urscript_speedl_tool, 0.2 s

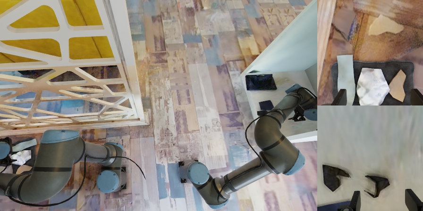R 977 1091 345, 0 100 0, 7 0 -100, 62. L -806 1027 68, 0 100 0, 35 0 -94, 87. Camera 1210, 3 94 35, 100 -4 0

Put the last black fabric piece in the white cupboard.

speedl(in_tool([-0.109, -0.012, -0.076, 0.00, 0.00, 0.00]), a=5) # right
rq_move(73) # right
speedl(in_tool([0.000, 0.000, 0.000, 0.00, 0.00, 0.00]), a=5) # left
rq_move(0) # left
